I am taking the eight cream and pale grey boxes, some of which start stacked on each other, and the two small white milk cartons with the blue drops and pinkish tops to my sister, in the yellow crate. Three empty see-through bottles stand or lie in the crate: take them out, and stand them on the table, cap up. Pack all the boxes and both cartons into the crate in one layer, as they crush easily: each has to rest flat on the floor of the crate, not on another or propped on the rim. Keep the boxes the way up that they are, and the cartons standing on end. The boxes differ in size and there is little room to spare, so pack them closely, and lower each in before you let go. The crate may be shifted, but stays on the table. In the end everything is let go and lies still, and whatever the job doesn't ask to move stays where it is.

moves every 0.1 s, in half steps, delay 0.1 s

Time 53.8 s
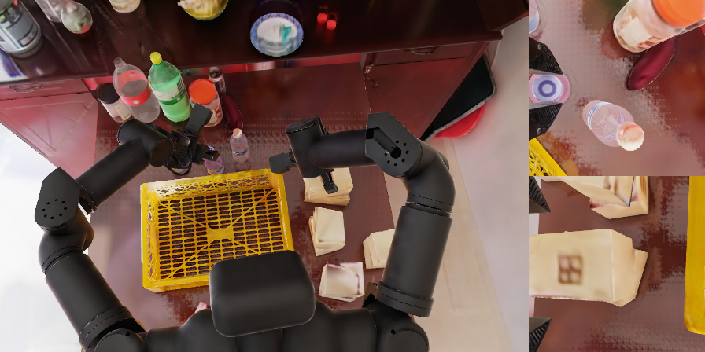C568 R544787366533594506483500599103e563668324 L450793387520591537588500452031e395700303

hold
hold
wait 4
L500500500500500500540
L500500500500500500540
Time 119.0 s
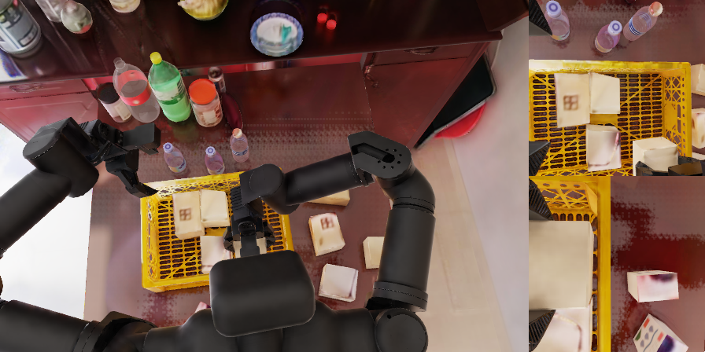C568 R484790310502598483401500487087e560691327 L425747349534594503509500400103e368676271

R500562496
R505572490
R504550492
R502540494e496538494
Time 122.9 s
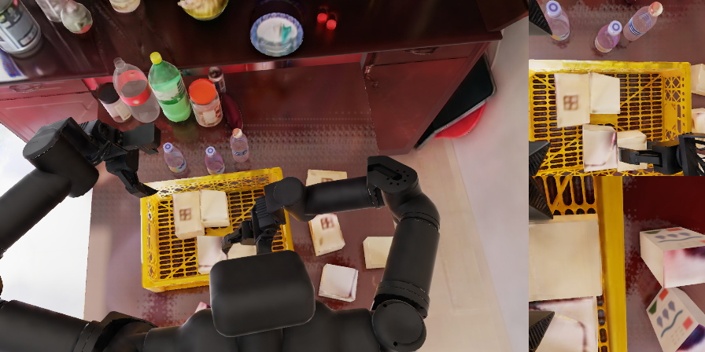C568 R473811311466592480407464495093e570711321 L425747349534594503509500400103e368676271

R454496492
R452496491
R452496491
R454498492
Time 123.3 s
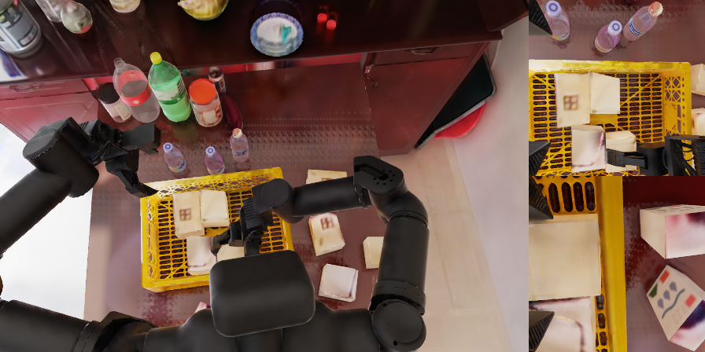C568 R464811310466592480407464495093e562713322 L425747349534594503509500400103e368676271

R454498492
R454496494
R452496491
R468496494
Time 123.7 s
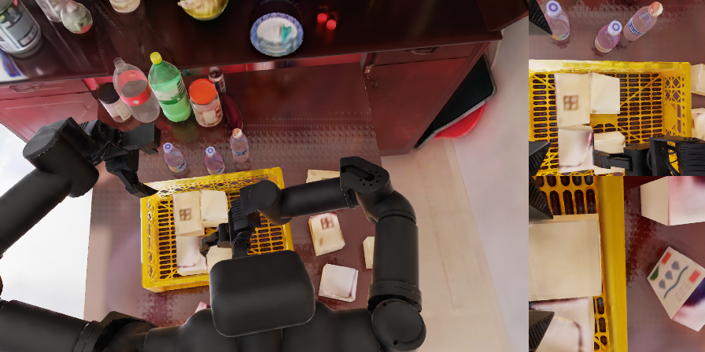C568 R458811309466592480407464495093e557714322 L425747349534594503509500400103e368676271

R484496495
R500472498
R506446498
R512414507e540470506
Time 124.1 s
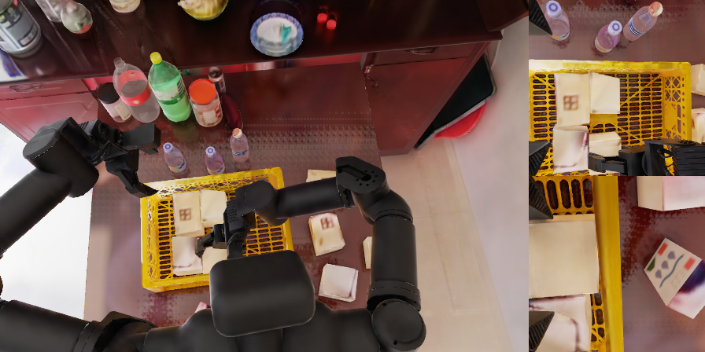C568 R456806308466592479407464495093e557712323 L425747349534594503509500400103e368676271

R516394509e546462506
R545408516508500498500
R575430522518498493500
R551464515512500495500
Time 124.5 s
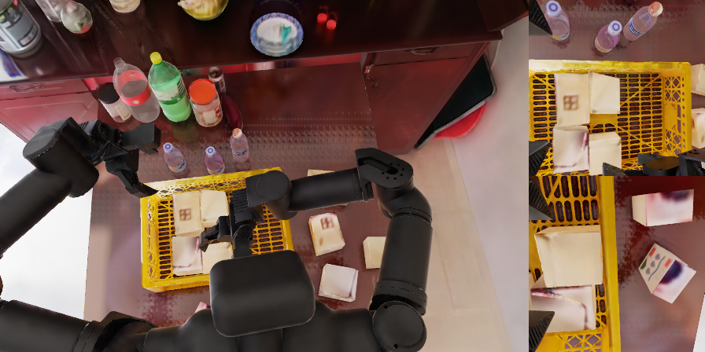C568 R466789311469594485406467493093e566705324 L425747349534594503509500400103e368676271

R512486503
hold
hold
R530500506506498498500
R559502513512498495500
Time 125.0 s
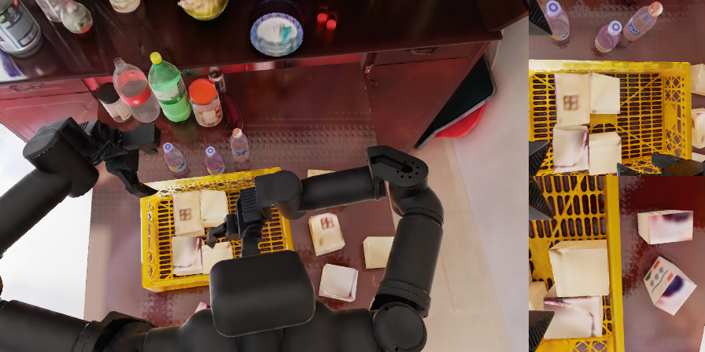C568 R470787312469594488406468491093e572702323 L425747349534594503509500400103e368676271

R573504516515500491500
R548502509508500494500
R548502509508500496500
R561506515512498495500
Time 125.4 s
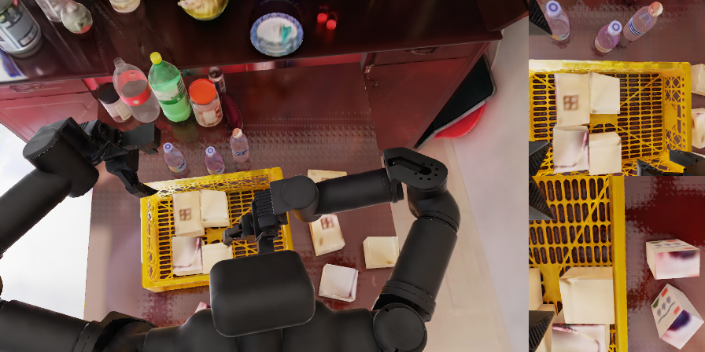C568 R481788315473596496404473488093e580699320 L425747349534594503509500400103e368676271

R571508514512500493500
R546504508508500494500
R546504508508500494500
R561504515512498495500
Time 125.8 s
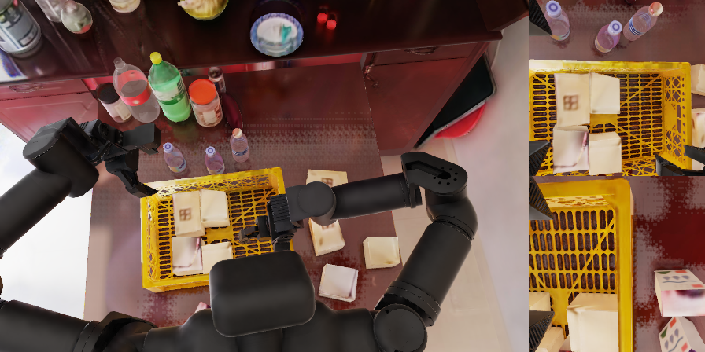C568 R492789317477597502404477486093e588697317 L425747349534594503509500400103e368676271

R573508514512500493500
R548504509506500494500
R546504506506500494500
R559506513512500495500
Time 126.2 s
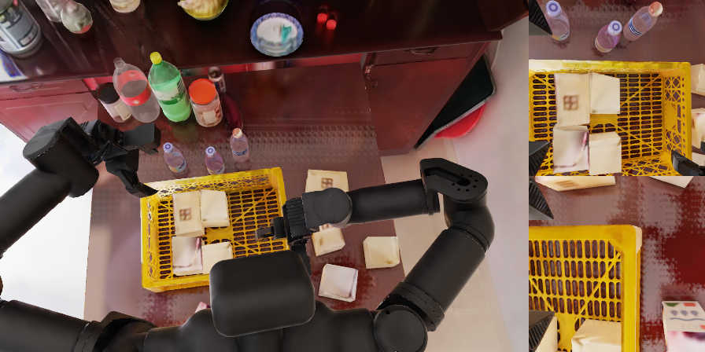C568 R503790320481598510403483484093e595695312 L425747349534594503509500400103e368676271

R571508512512500493500
R548504507506500494500
R546504508506500494500
R561506513512498495500
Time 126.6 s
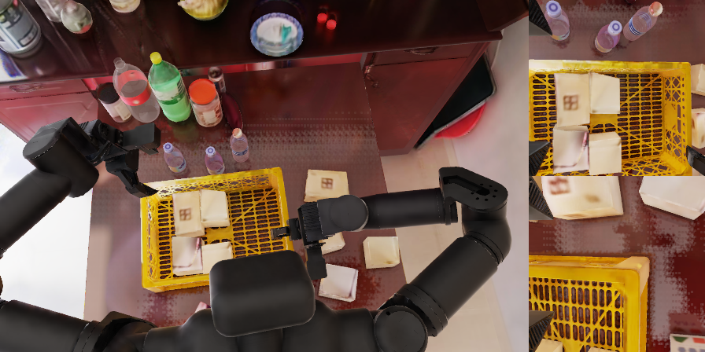C568 R516791323485597518402489483093e604693305 L425747349534594503509500400103e368676271

R573508514512500493500
R546504506506500496500
R544508508508500496500
R559512513512500493500
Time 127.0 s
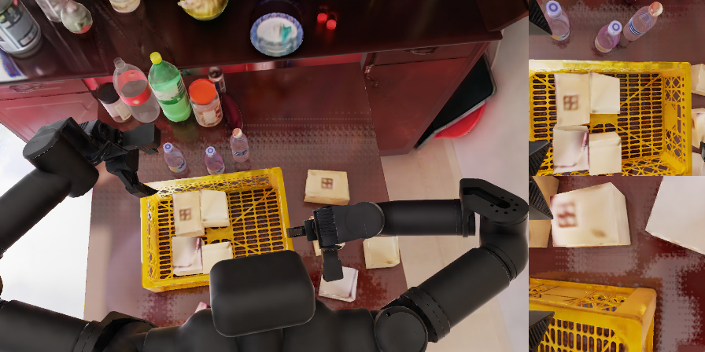C568 R527792326489596526402494481093e610693297 L425747349534594503509500400103e368676271

R566516507510500493500
R544510504508500494500
R526522501
R516532499
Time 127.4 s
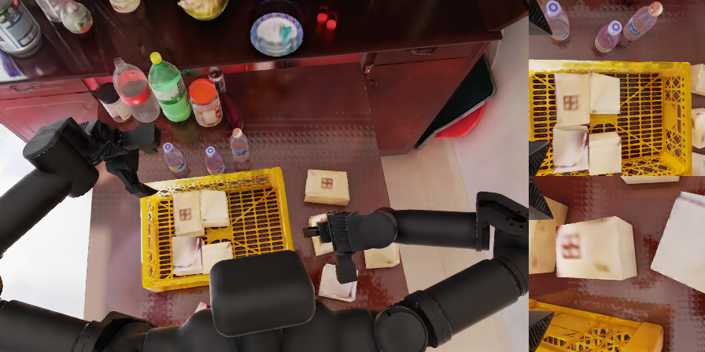C568 R537795328492594532402499481093e614693291 L425747349534594503509500400103e368676271

R516534499
R512528501500500498500
R510522501
R508518498
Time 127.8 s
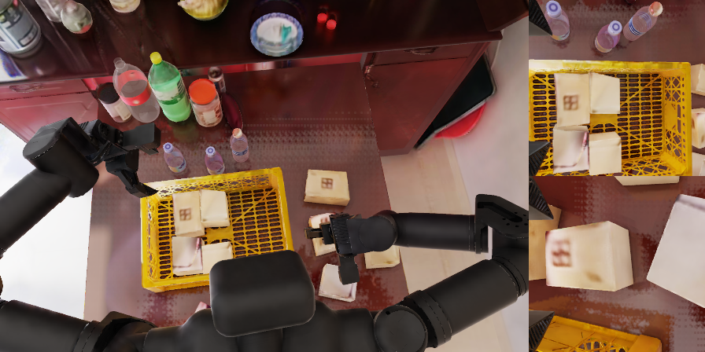C568 R539801328493594533402499481093e614694291 L425747349534594503509500400103e368676271

R506516500
R506514500502500500500
R504512498
R506512496
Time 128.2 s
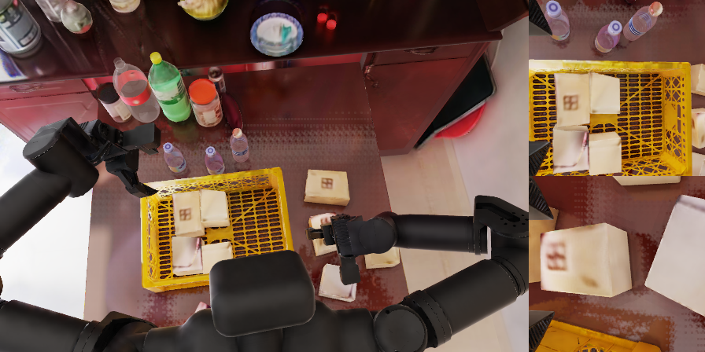C568 R540803329493594534402500481093e614695291 L425747349534594503509500400103e368676271

R506512500
R504510500
R502506498
hold
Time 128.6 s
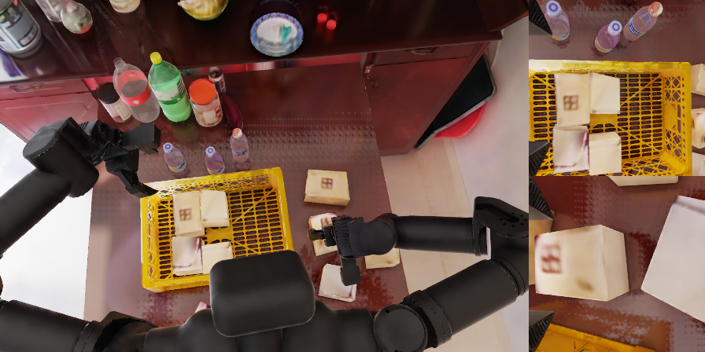C568 R541804329493594534402500481093e614696291 L425747349534594503509500400103e368676271

hold
hold
R500522502500500498510
R502536506500500498510
R502538500498498500508
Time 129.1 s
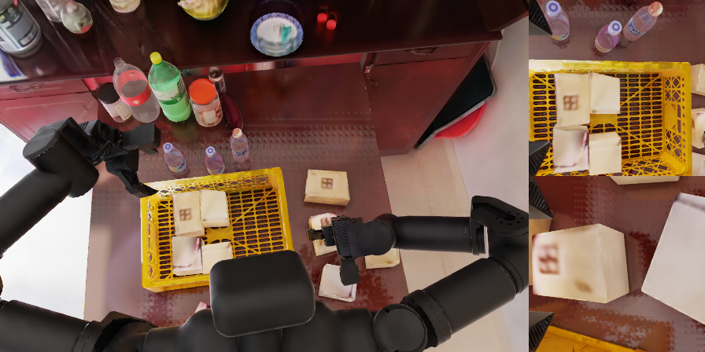C568 R541808330494594534402500481099e613697292 L425747349534594503509500400103e368676271

R502524500
R502520500
R500520500
R500520498
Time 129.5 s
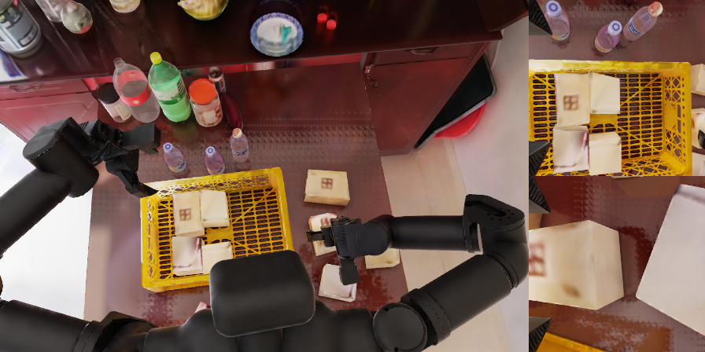C568 R541812330493594533402500480102e612698294 L425747349534594503509500400103e368676271

R500516498
R500514500
R500512500
R500512498
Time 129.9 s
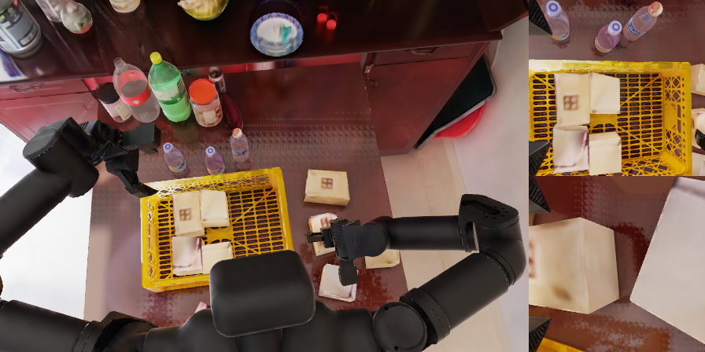C568 R541815330493594533402500480102e611700295 L425747349534594503509500400103e368676271

R500512498
R500510498
R500506500
hold
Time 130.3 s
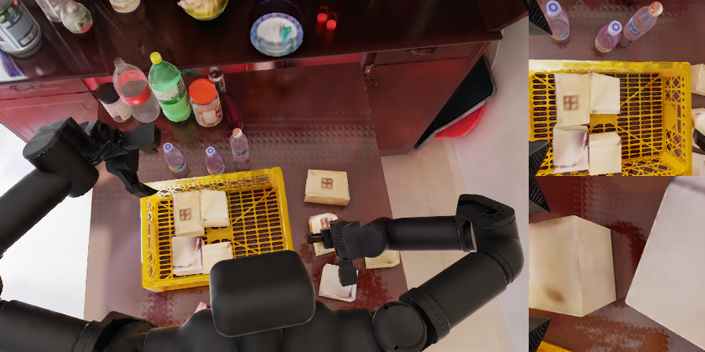C568 R542817330493594533402500480102e610701295 L425747349534594503509500400103e368676271

hold
hold
R498500500500500500494
R498500500500500500494
R500500500500500500487
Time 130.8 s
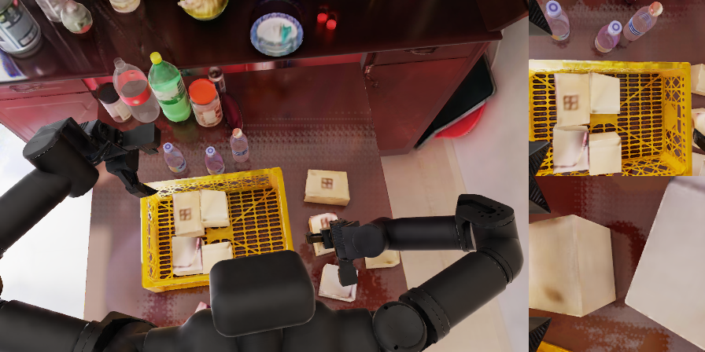C568 R541817330493594533402500480100e610701295 L425747349534594503509500400103e368676271

R500500500500500500487
R500500500500500500487
R500500500500500500487
R500500500500500500487
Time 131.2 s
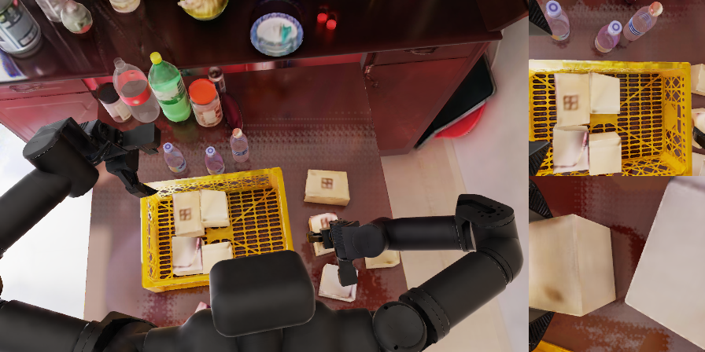C568 R541817330493594533402500480085e610701295 L425747349534594503509500400103e368676271

R500500500500500500487
R500500500500500500494
R500500500500500500494
R500456500500500500494
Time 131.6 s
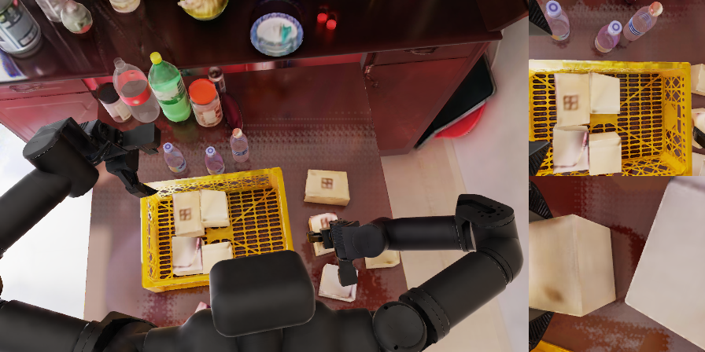C568 R541817330493594533402500480085e611699294 L425747349534594503509500400103e368676271

R500410500500500500504
R495384512
R493382516
R487382517
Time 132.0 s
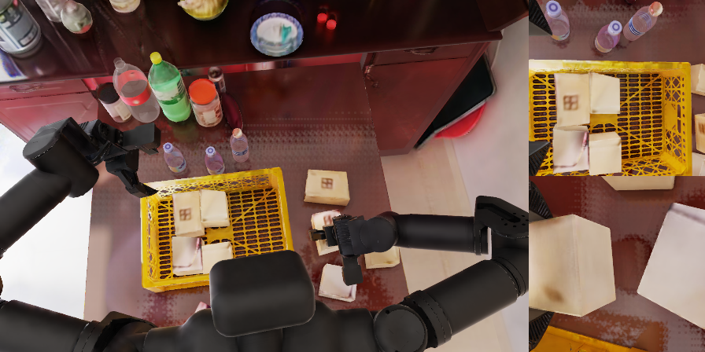C568 R542801328494595531402500480085e615694290 L425747349534594503509500400103e368676271

R481384519
R454400530506500502500
R428418536506502500500
R420452536
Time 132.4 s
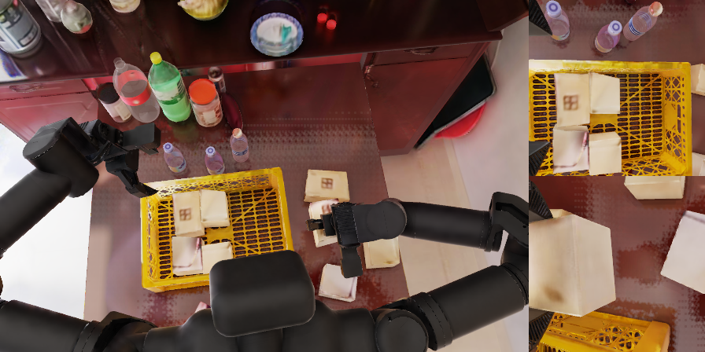C568 R536781331495595532402500482085e615689290 L425747349534594503509500400103e368676271

R422480530
R431492526502502500500
R431496524
R431500524
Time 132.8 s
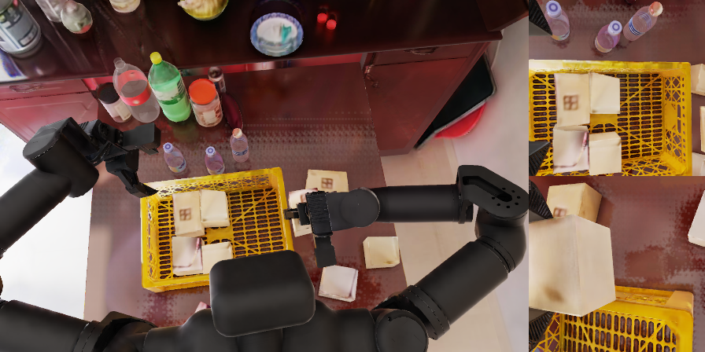C568 R521777336495594533401500483085e604687305 L425747349534594503509500400103e368676271

R431500524500502500500
R429500526
R427500526
R429498526502502502500
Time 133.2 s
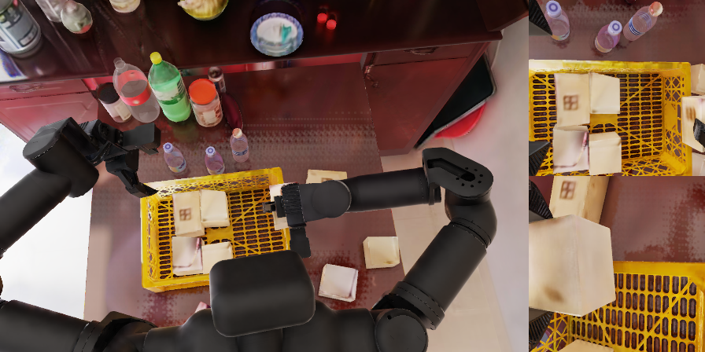C568 R505778342495594533401501484085e589688316 L425747349534594503509500400103e368676271

R431498524
R431500524
R435500523500502500500
R457496516
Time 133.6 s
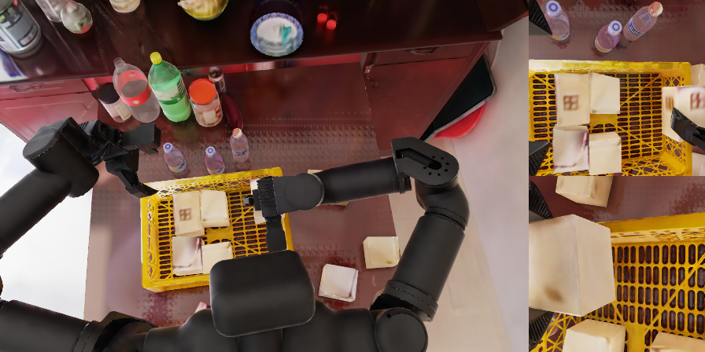C568 R494779346495594533401500486085e578690322 L425747349534594503509500400103e368676271

R465496514
R465498514
R465496512
R472496509
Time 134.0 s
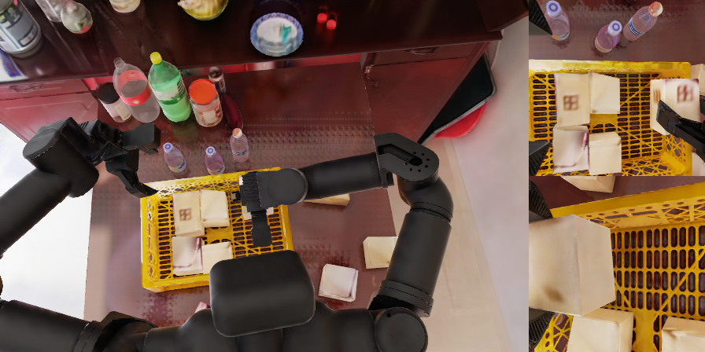C568 R486779349496594534401500486085e570690325 L425747349534594503509500400103e368676271

R478496509500502500500
R480498507
R484496507
R486496505
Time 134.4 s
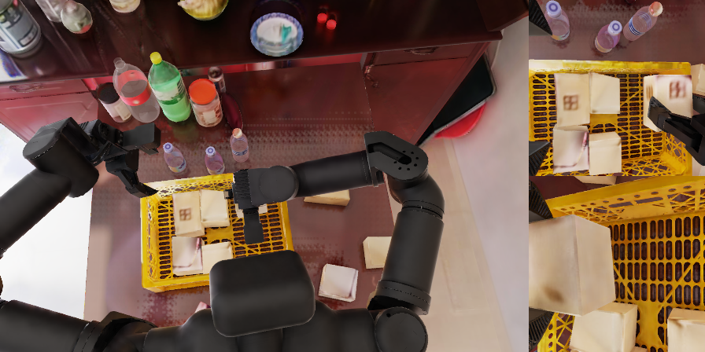C568 R482779350496594533401501487085e566691326 L425747349534594503509500400103e368676271

R488496505
R488496503
R486496503
R490496501
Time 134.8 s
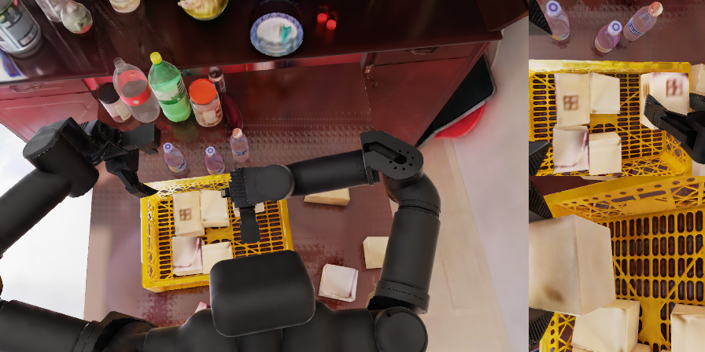C568 R480779351496594533401501487085e564691326 L425747349534594503509500400103e368676271

R494496502
R496496502
R496496500
R496496500
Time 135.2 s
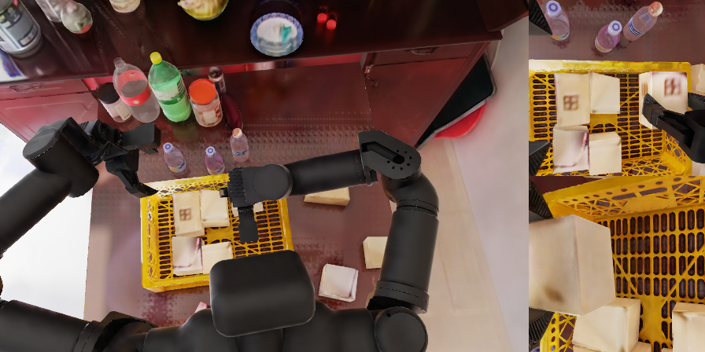C568 R479779351496594533401500487085e563691326 L425747349534594503509500400103e368676271

R498494500
R498494500
R498494500
R498496502
R498496502
R498496502
R498496502
R498496502
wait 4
R502530504
R502560508
R506578506
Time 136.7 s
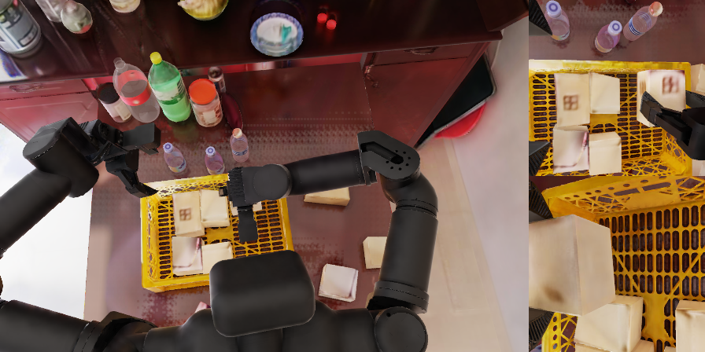C568 R479784353495594534401500487085e562693326 L425747349534594503509500400103e368676271

R504552502
R504552500
R500566500
R504576496
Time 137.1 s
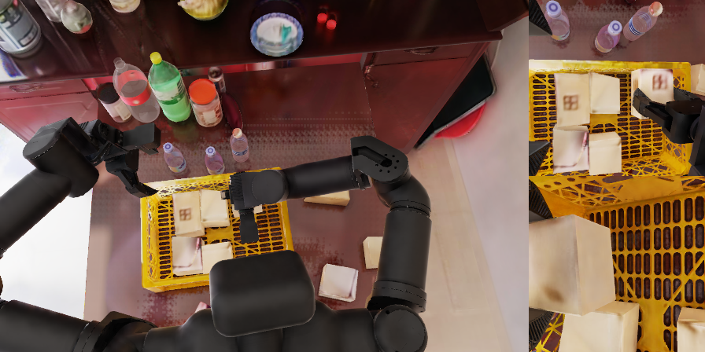C568 R479795354495594534401500487085e560698326 L425747349534594503509500400103e368676271

R502554496
R502542496
R500540498
R502540496
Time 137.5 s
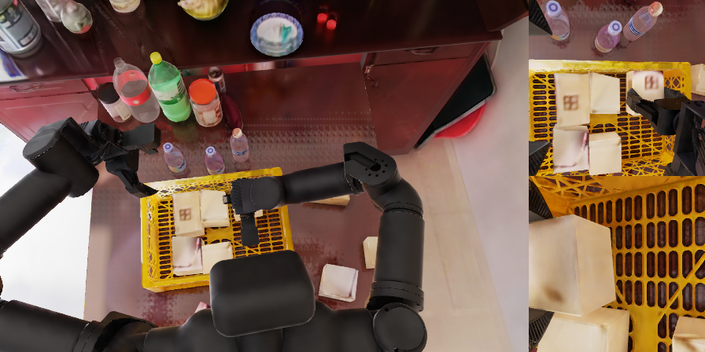C568 R479805354496594534401500487085e558704325 L425747349534594503509500400103e368676271

R502534496e498528492
R502528496e500526492
R502522494
R500516498
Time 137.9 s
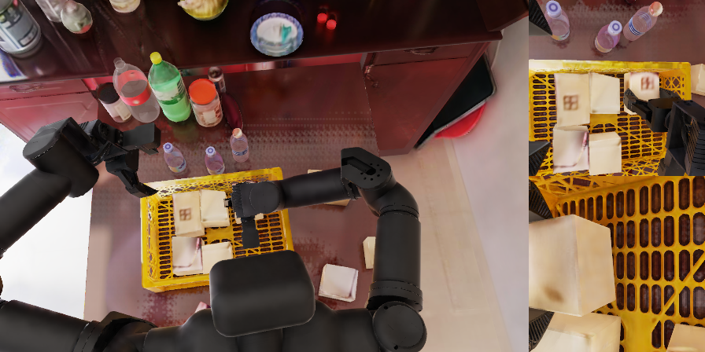C568 R479810354496594534401500487085e557707324 L425747349534594503509500400103e368676271

R500514498
R500516496
R500516498
R500516498
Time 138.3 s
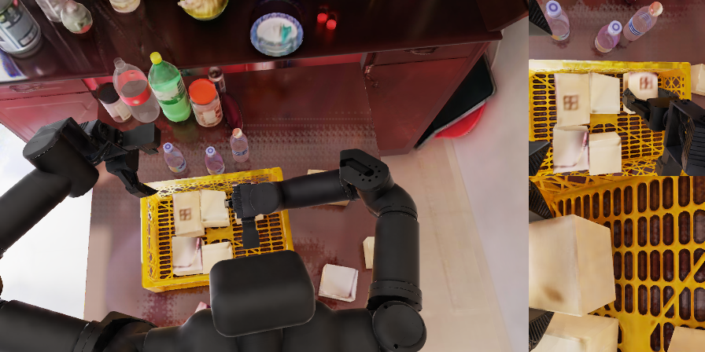C568 R479812354496594534401500487085e556709324 L425747349534594503509500400103e368676271

R500512498e504518494
R502508496e506516494
R502504496
hold
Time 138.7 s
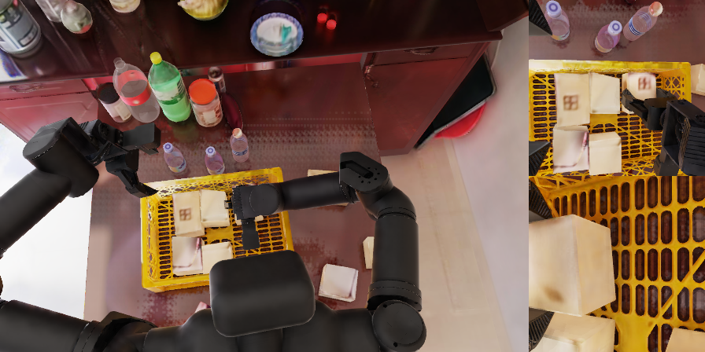C568 R479814354496594534401500487085e556711323 L425747349534594503509500400103e368676271

hold
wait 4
R500500500500502500514
R500500500500502500506
hold
